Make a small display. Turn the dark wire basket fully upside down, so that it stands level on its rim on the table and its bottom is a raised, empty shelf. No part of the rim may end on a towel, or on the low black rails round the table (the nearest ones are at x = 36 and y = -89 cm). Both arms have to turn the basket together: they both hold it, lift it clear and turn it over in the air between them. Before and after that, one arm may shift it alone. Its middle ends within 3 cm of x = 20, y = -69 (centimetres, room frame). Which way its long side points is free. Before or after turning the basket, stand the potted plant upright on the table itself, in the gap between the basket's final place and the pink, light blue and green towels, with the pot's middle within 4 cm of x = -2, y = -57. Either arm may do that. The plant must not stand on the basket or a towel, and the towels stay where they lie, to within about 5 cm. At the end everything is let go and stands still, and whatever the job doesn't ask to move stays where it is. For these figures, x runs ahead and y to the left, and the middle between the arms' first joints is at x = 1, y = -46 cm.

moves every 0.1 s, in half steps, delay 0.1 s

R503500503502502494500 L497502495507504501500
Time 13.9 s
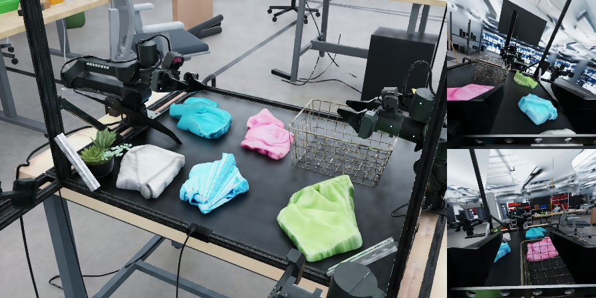C531 R578634531414488550549514586080 L485637570580497440443466425080

R505500507508506488500 L493502489513506500500
R515500516515512473500 L485504474530516499470
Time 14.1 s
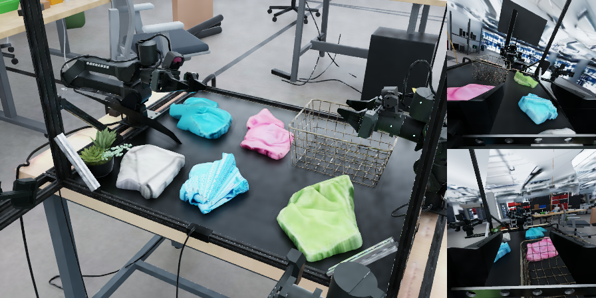C531 R578633531415489551550512586080 L484637570579499439442468425080

R524500521520516462500 L479508463543524500470
R540502524524520441465 L467510453555536497480
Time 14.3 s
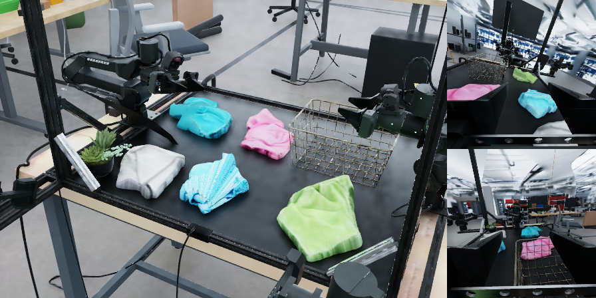C531 R580633533416495555555502584080 L483637567576506435438476426062

R550502522529520430465 L459514444565548495500
R562504519528518421477 L453514441566556493500
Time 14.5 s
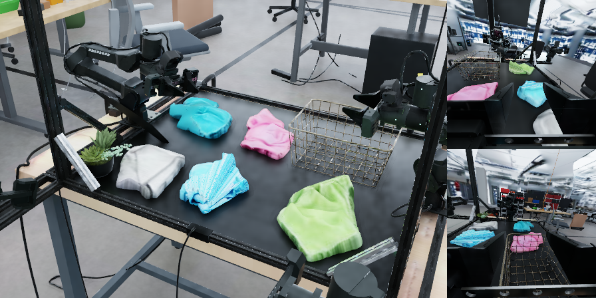C531 R584633535420507560558483579059 L479639562566520428428491431051

R566510515525514416495 L449514443566562491500
R570508507520506415500 L449516446559566490500
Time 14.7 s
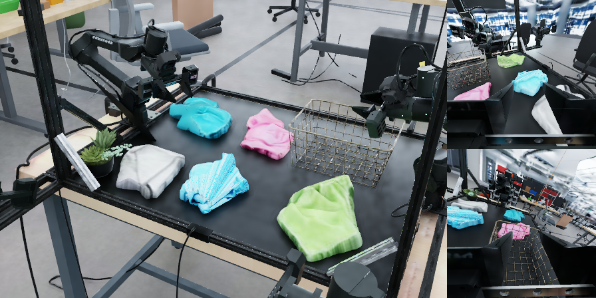C531 R591634536428522566555459573046 L474640556551536422415508448050

R570512505516502414500 L448518447555572492500
R570516502512494413500 L445518450549576492500
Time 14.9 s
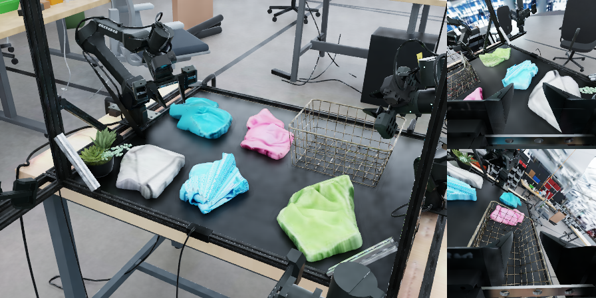C531 R598635537439537570542440568046 L469642550534551421406519472050

R565518498506486413500 L444518452543578492500
R565522498499480415500 L441520455538582493500
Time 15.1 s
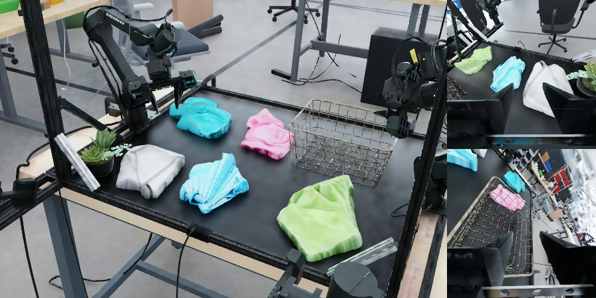C531 R605636537451551571520428566046 L463645545514565425403522502050

R558522494493472415500 L441520455532584496500
R555526494485464419500 L440522459528586501500
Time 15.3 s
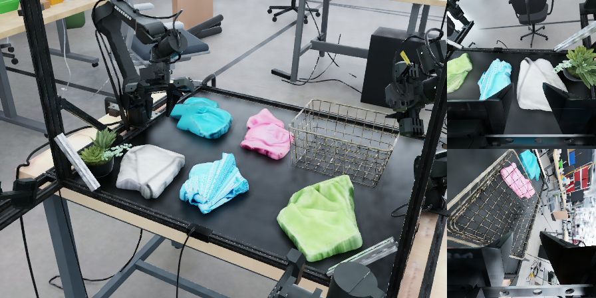C531 R611638537463564567493426567046 L457648540494574433408521532050

R551526493481458423500 L442524461523586504500
R545528494475452434500 L442526466519586508500
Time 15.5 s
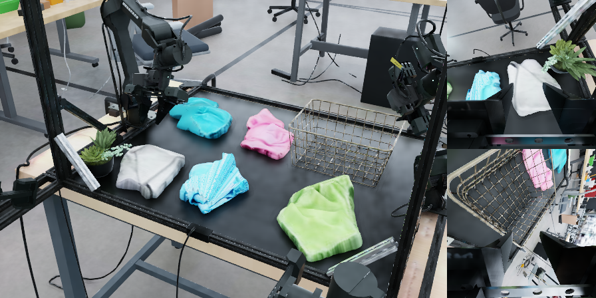C531 R617640536475576560465436568046 L450650536474580445422516560050

R535530493467446440500 L442530469515586513500
R527524497470454456500 L450528478513574516500
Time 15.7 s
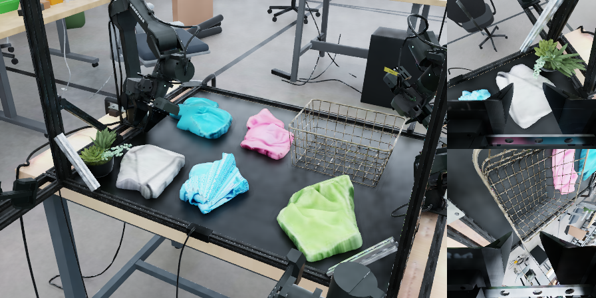C531 R621643536485586549441453565046 L444653533457581461443509582050

R515520497473456467500 L462526483510560516500
R508514499480468480500 L474520491507540514500
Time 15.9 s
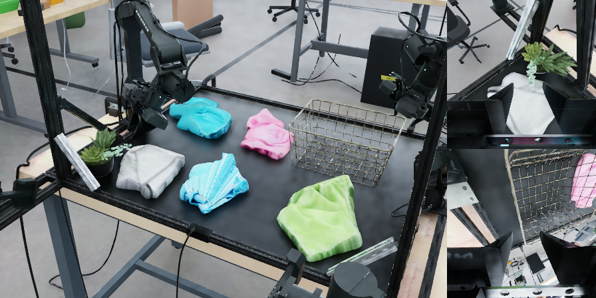C531 R623645536491592537425469558046 L439656531444580477465502594050

R504510501485476487500 L481516494504528511500
R501506498491486492500 L490510497502516507500
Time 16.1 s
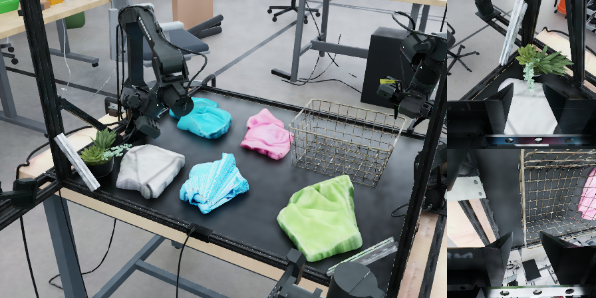C531 R623647536494595530417478552046 L436658530438577487478499597050

R500504500494492495500 L495506496500510503500
hold
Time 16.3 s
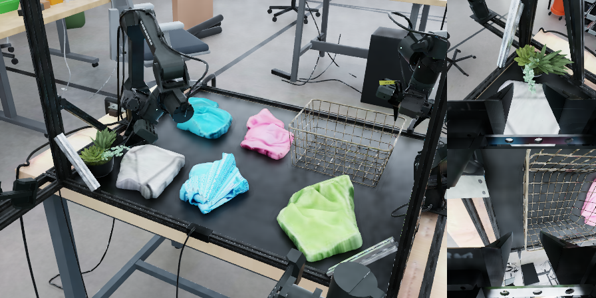C531 R623648536494596526415482549046 L436659530436576490482498598050

hold
hold
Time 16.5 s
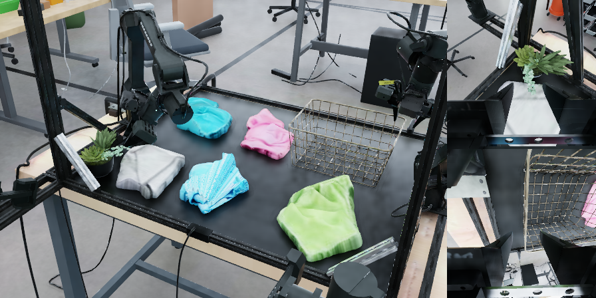C531 R623648536495597525414483548046 L435659530435576491483498599050

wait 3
R499506502500498500495 L497504500
R497512503500498500495 L490506502
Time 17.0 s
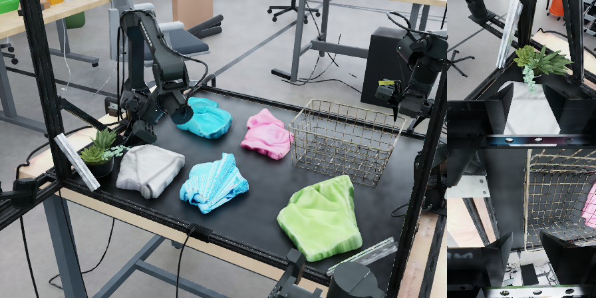C531 R623648536495597525414483548045 L435659530435576491483498599050

R497526503501496498500 L482516503
R495534506 L476524500
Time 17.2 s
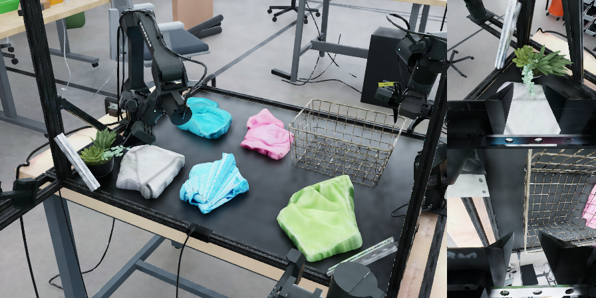C531 R623649536495597525414483548042 L434660531435576491484497599050

R496538507 L472530499
R498538511 L471532497
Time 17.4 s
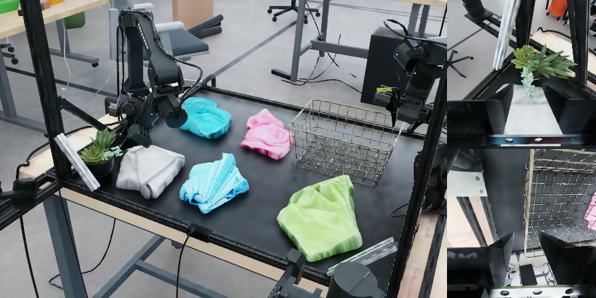C531 R623653537495597526413483546042 L432663531435576491484497599050

R499536510 L474528496
R499532507 L478524495
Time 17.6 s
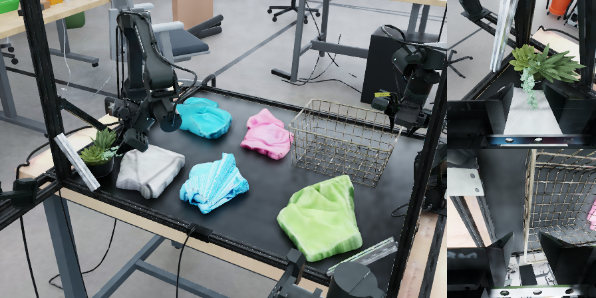C531 R622657538495596526413483547042 L429666530435576491484498599050

R500522506 L483518498
R499516504 L489510498
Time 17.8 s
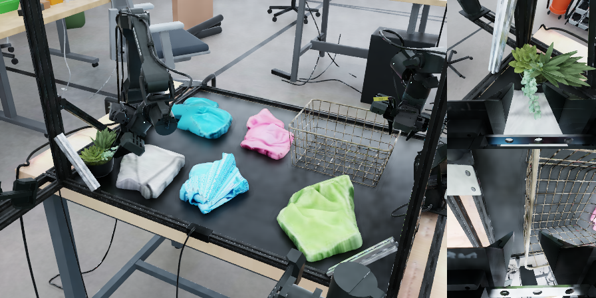C531 R622659539495596526413483547042 L427668530436576491484498599050

R499508502500498500460 L494506500500500503460
R500504500500498500460 L499502502499500502460
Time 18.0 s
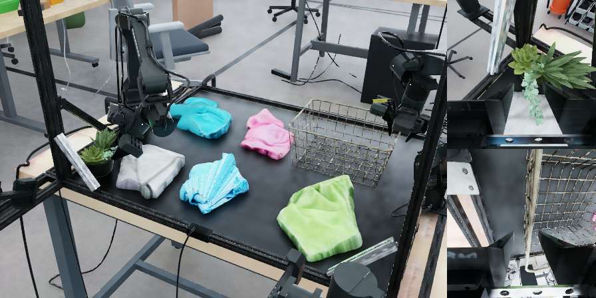C531 R623661539495596526413483547035 L426669530435576491484498599044

R500502500498500499472 L500500500500500500462
R500500500500500500492 L499500502500500500475
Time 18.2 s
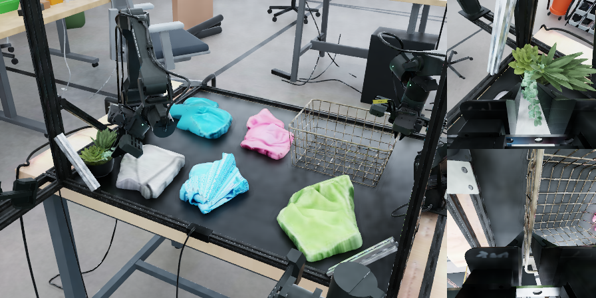C531 R622661539495596526413483546005 L426669530435575490483498599025

L500502500500500500476
L500502500500500500476
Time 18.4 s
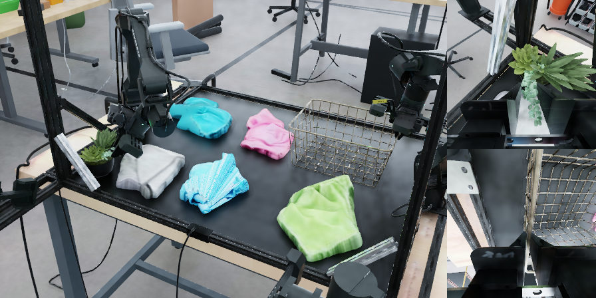C531 R622661539495596526413483546002 L426669530435575490483498599024

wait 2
R506500508 L503492500
R513498516 L504482498
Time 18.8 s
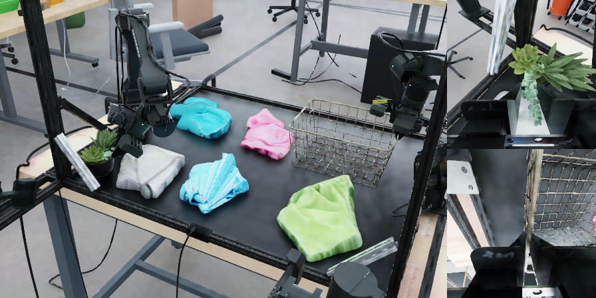C531 R623661539495596526413483546002 L426669529435575490483498599024

R527498536500502500499 L511462493
R538496551 L515442492
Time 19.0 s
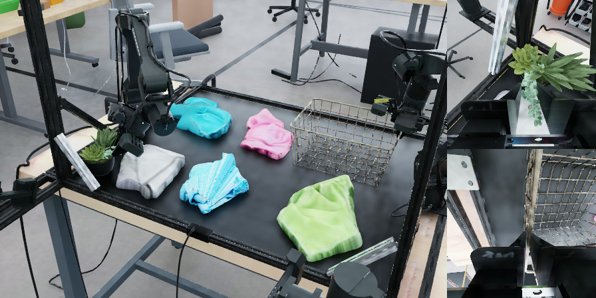C531 R624661541495597526413484546002 L427667529435576491483498599024

R538496551500504500499 L520430488500496500490
R532496546 L523424488500494500490
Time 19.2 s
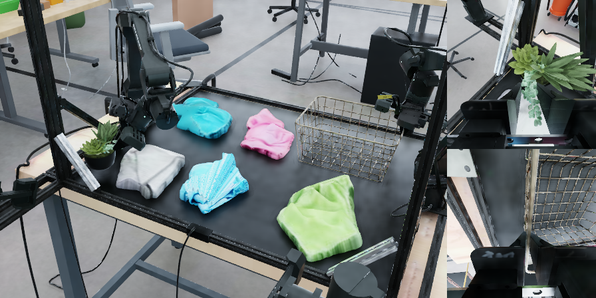C531 R629661546496597526413484547002 L428661528435576490483498599024

R522498529500504500499 L529424491500486500490
R516498519501504498499 L532430493500480500490
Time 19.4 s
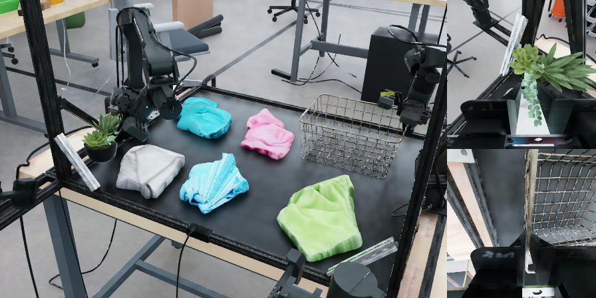C531 R631661550496597525414484548002 L431653527436576489481498598024

R505498510503502500534 L527464502500470500490
R502498504502502501534 L525492508500464500490
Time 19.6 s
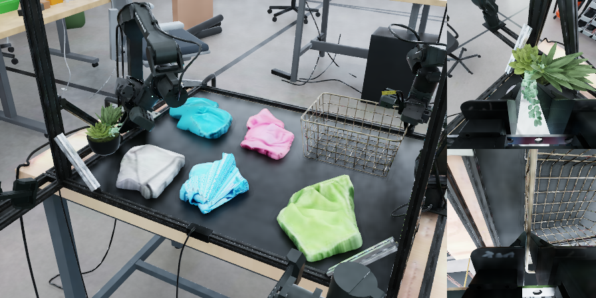C531 R632661552496597526414484549006 L434647526437576484473498596024

R499500502500500500525 L515510510502472501490
R500500500500500500506 L506512508499484502490
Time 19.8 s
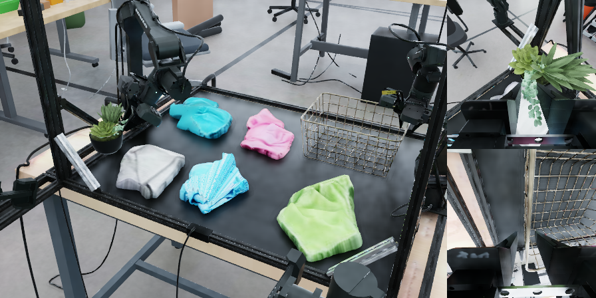C531 R633661552497596526414484549031 L437648527440576477461497592024

L500506506
hold
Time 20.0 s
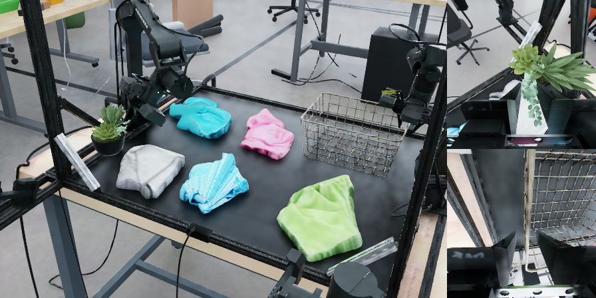C531 R633661552496596526414484549034 L437649528440576474457497590024

hold
hold
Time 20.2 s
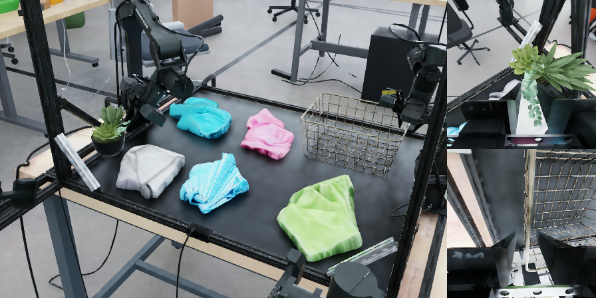C531 R633661552496596526414484549034 L437649528440576474457498590024

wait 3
R500492500 L508500499501494498490
R500486497 L515500497501490498490
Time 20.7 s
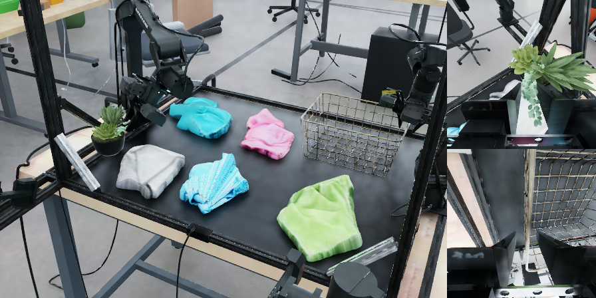C531 R633660552496596526414484549034 L437649528440576473456498590024

R500472494 L538498498501480498490
R499460489 L555498497500470500490
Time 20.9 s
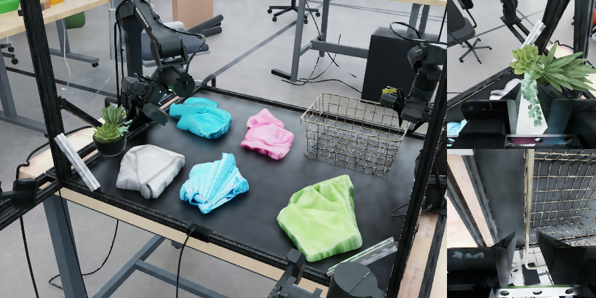C531 R633659552496596526414483549034 L440648528442576471452497588024

R500456487499506504500 L582498497500456500490
R502460489499512510500 L599498498501448498490
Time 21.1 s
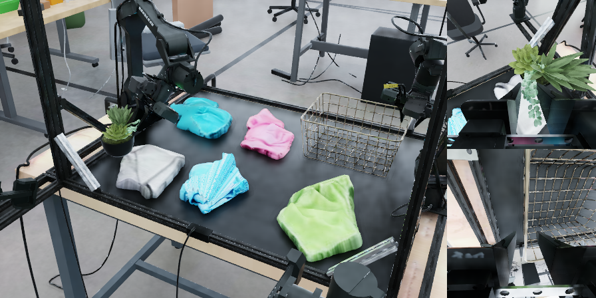C531 R633654551496596526415483549034 L446648527446576464442497582024

R504476493498528524500 L613496500500442500490
R505490497498540536500 L619494502500440500490
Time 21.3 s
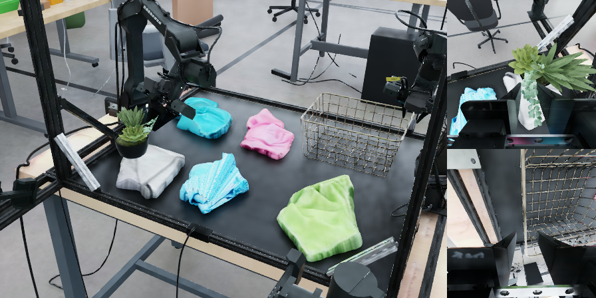C531 R633651549493596526419480555034 L457648527454577455428497569024

R511496496496550541500 L624496503500438500490
R515498495493552542500 L625496505498438499490
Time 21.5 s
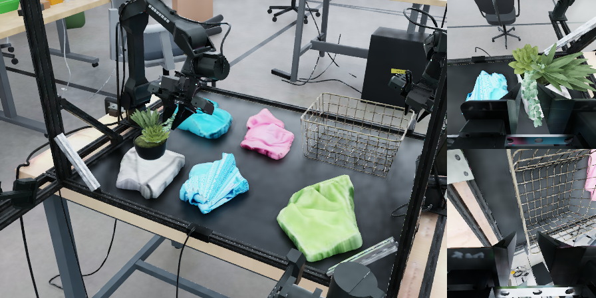C531 R634650549485595527431470566034 L469648527465577446415497552024

R521500494492554540522 L624500509500440500490
R522502495492554540522 L624500509500440500490
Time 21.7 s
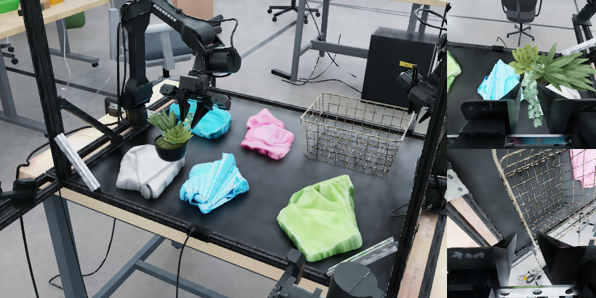C531 R636650548477593529450463578038 L482648528478577440405498532024

R522508493489554541513 L624502512500438500490
R522510493488552542500 L623504513500438500490
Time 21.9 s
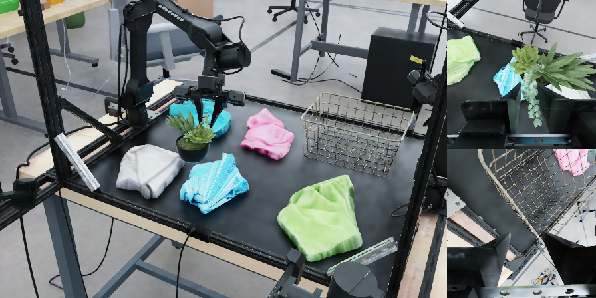C531 R638650548470590531471460587055 L494648529491577437401498512024

R522516493486550544500 L623508516500434500490
R519520493485548545500 L622512518500432500490
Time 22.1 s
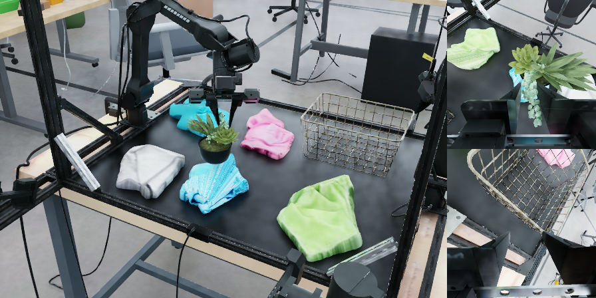C531 R641652547462586534493461592055 L506649530505577437401498490024

R514532493481542550500 L622520520501428498490
R508540494480536554500 L620530523503424500490
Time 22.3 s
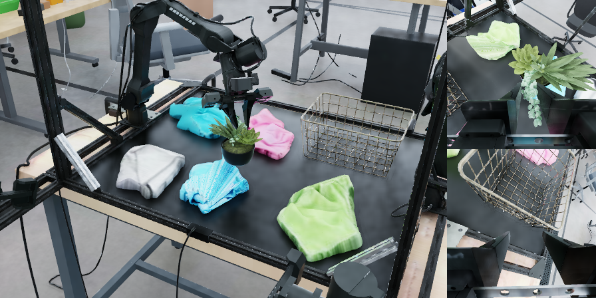C531 R643654546455582536514467593055 L518651532520578440406498466024

R497550497485528558500 L602538522500422500490
R489556501488520561500 L590540521498422499490
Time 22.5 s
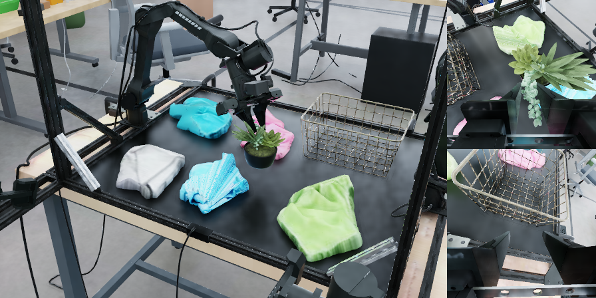C531 R643659546444574537531477592055 L530654535535578449418499443024

R482550503493514557500 L561538515498434499490
R478542505497510550500 L542536512501442498490
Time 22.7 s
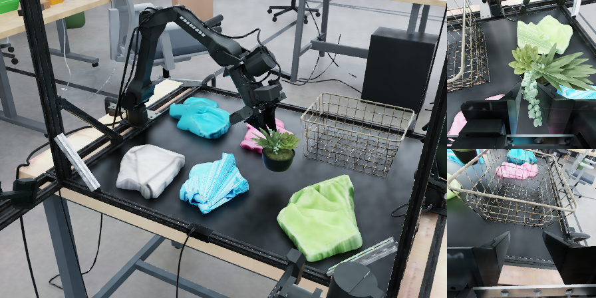C531 R642664546432563539540488591055 L538659537548578460436500423024

R476530506500506540500 L522534508501458498490
R481522507502506531500 L513534503500470497490
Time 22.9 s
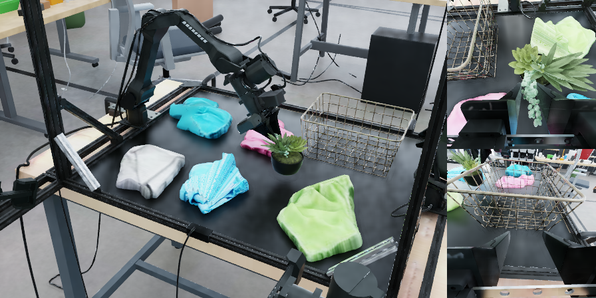C531 R640668547424551541545495589055 L541663538554578470450501413024

R486512504502504523500 L506530502498484499490
R489508504501504517500 L505530504500494500490
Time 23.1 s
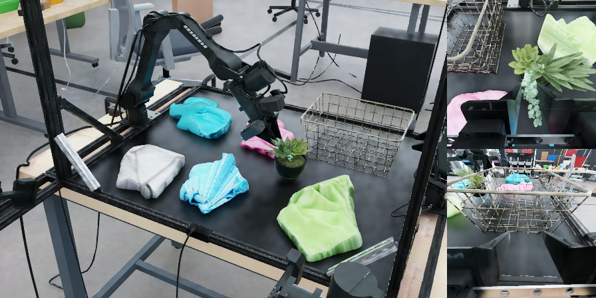C531 R638670547420543542546499589055 L542666538557578475458501409024

R492504503501502508500 L502522501
R495502503500502506500 L502514501
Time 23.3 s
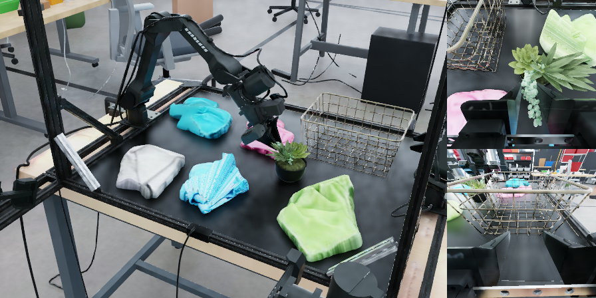C531 R637671548419539544547500588055 L542668538558578475459501409024

L499506502501500498522
L496500502503500500522
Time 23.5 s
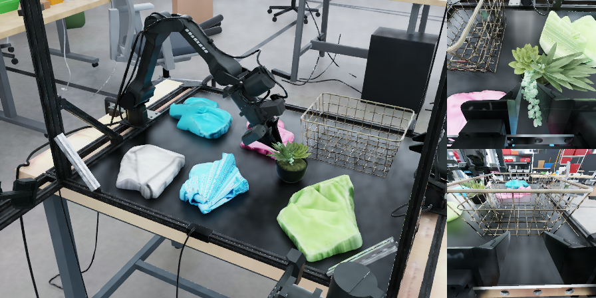C531 R636671548419538544548501588055 L542669538558577474459501409024

L497500503502500501519
hold
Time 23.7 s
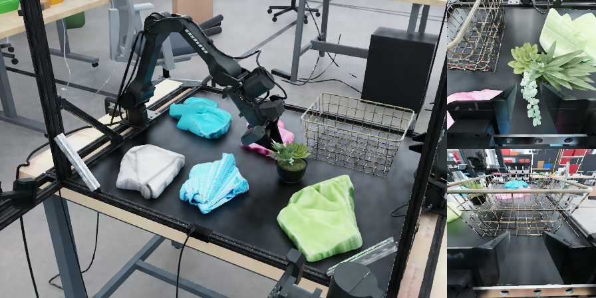C531 R636671548419538544548501588055 L542669538558577475459501409042

hold
hold
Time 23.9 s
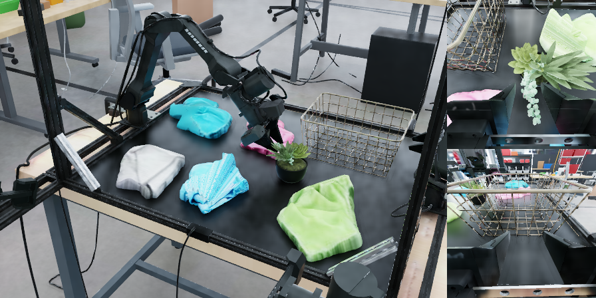C531 R636671548419537544548501588055 L542669538558577475459501409044

hold
L493492505
L486486507
L471468512
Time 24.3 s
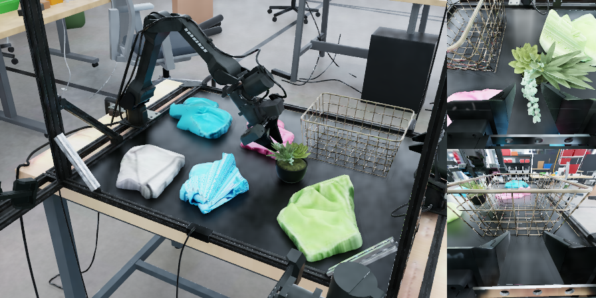C531 R636671548419537544548501588055 L541668539558577475459501409044

L459452517
L475458520475492505500
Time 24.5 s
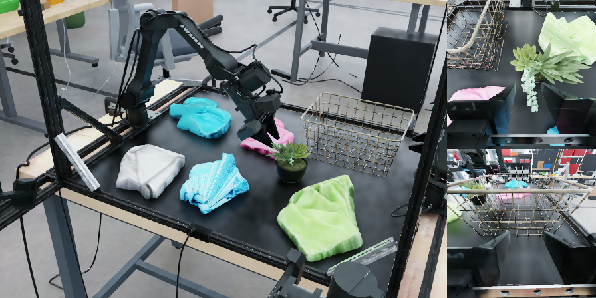C531 R636671548419537544548501588055 L538664540558577475459501409044

L498474527451482511500
L536494560444480507511
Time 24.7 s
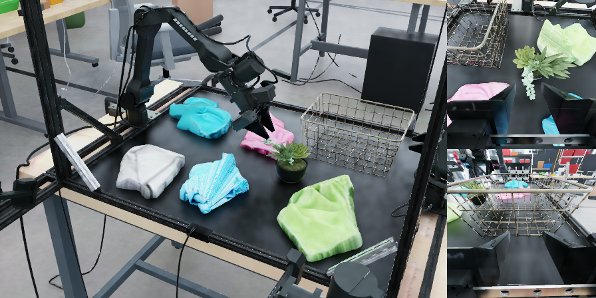C531 R636671548418537544548501588055 L536660542558576470463491408044

L562506590450480500511
L574520608474488488507
